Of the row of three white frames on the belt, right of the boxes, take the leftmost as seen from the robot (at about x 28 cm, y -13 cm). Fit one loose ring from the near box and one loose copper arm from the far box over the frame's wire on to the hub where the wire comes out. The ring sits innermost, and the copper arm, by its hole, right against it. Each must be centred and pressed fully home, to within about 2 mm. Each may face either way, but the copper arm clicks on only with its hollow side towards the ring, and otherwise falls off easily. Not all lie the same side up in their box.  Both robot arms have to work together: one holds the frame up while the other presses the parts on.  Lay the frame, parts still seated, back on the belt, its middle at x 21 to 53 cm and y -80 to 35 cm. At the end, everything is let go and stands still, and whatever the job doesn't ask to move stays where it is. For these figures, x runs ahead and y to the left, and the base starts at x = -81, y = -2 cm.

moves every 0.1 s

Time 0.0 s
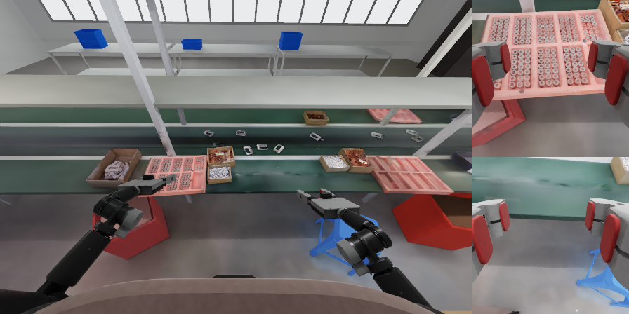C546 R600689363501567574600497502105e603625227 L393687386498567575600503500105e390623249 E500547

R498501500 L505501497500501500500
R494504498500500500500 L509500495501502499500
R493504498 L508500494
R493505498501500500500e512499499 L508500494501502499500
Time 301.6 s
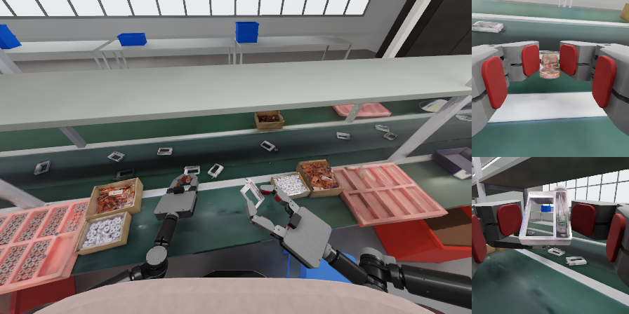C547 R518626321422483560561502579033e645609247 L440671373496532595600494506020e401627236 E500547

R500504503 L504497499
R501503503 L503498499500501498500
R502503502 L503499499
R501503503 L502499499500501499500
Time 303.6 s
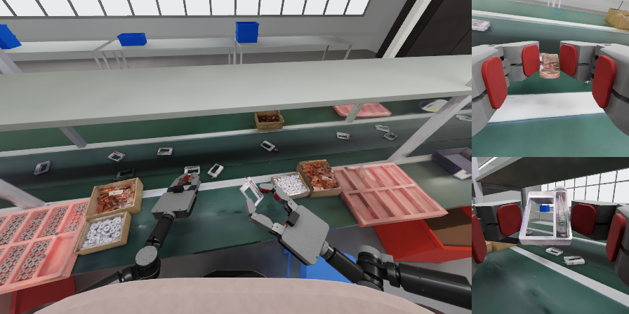C547 R518627323423483561562502579033e644610246 L444667372505533594599487500020e396627233 E500547

hold
hold
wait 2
L501499499
R500500501 L503497499499501499500
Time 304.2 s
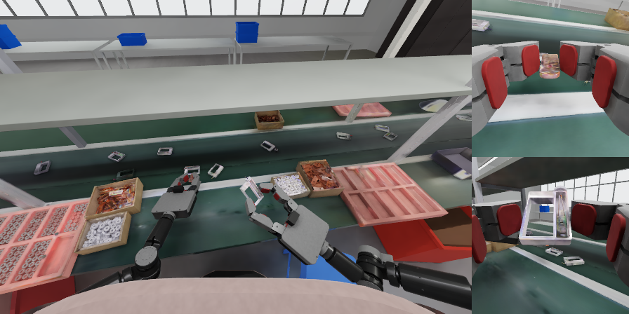C547 R518627324423483561562502578033e644610246 L445667372505533594599486499020e396627233 E500547

R500501502499501500500 L506494498499502497500
R499502503 L508492497500503496500
R499502504 L508491497500503497500
R500501504 L508491497499503497500
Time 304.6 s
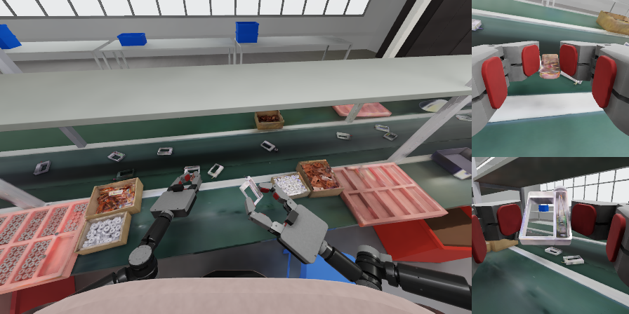C547 R517627325423484562563503578033e643611246 L448663370511534593598481496020e394626232 E500547

R499502503 L509491497499504496500
R499501504 L508490497500503496500
R500501504501501500500 L508490497500503497500
R499502504 L509491497499504497500
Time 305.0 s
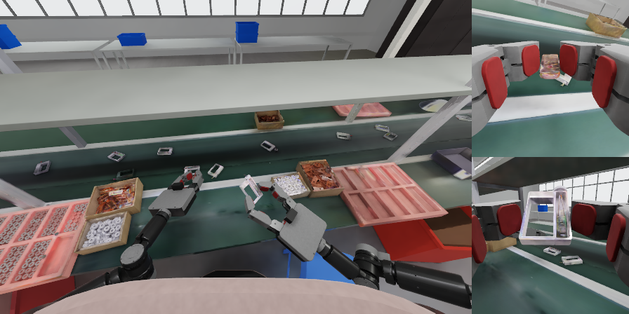C547 R517628327424484563563503578033e642611247 L452659369518534592597476491020e391626231 E500547

R499501502 L505494498499502498500
R500501502 L505494498500502497500
R499502504 L508491497500503496500
R499502504 L509491496499503497500
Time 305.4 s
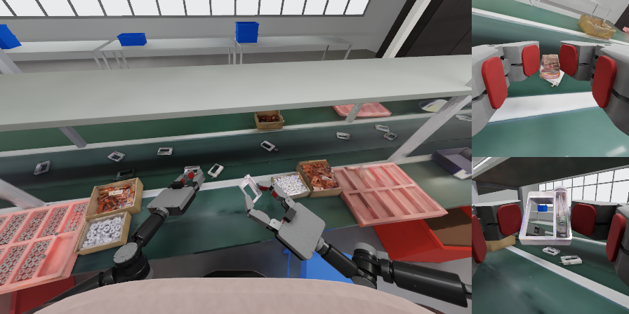C547 R517629328424484563563502577033e641612248 L455656368523534591595471487020e388626232 E500547

R500501502 L506494498
R500501502 L506494498500502498500
R499502504500501500500 L508492497500503496500
R499502504 L508490497500504496500
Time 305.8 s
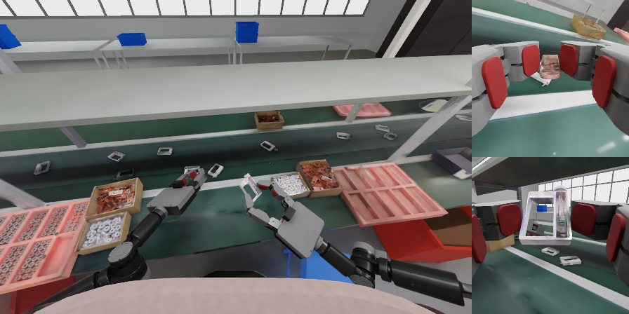C547 R517629329424483563564502577033e640612248 L458653366528533590593467483020e386625232 E500547

R500501502 L505494498500502498500
R500501503 L505494498499502498500e500501499
R499501504 L508492497499503497500
R499501504 L509489498500503496500
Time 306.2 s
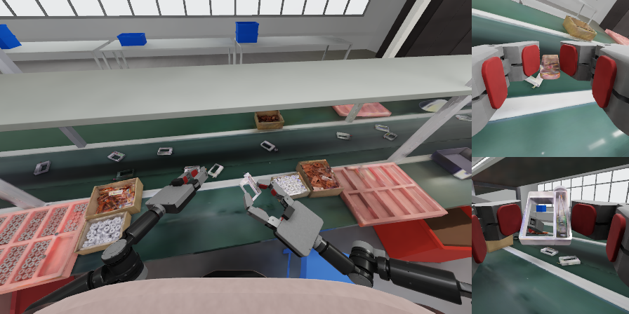C547 R516629330424483563564502577033e640613249 L461649366533533589591463480020e385625232 E500547

R500501502 L505494498500502498500
R500501502 L505495498500502498500
R499502503500501500500 L508491497499503497500
R499502504 L508490497499503497500
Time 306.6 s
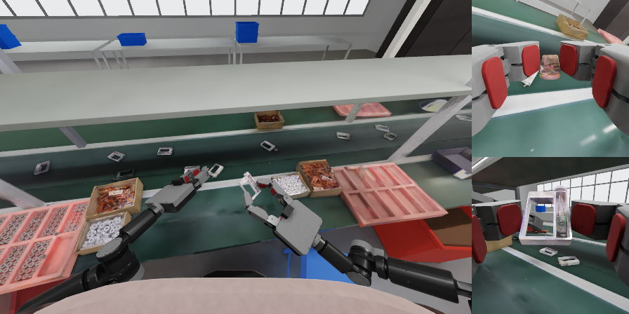C547 R516630331425483564564502576033e639613249 L464646364538532587588459477020e382624233 E500547

R499501503 L506494498500502497500
R499501502 L505495498500502498500
R500501503 L506493498500503498500
R500501503 L507492498500503497500
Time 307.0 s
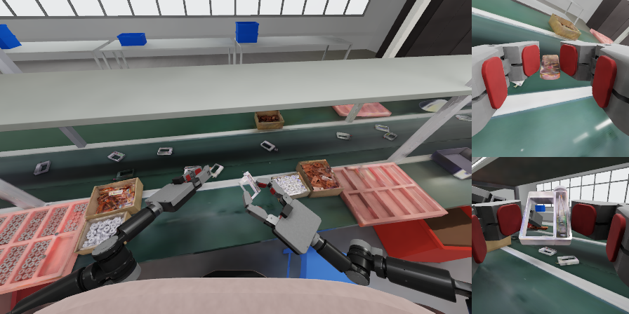C547 R516630332425483564565502576033e638613249 L467643363542531585586456473020e380623235 E500547

R499501503 L505493498499502497500e500500500
R500501502 L503496499e502501499
R500501502 L503496500500501499500
R499501502 L504496499500502498500
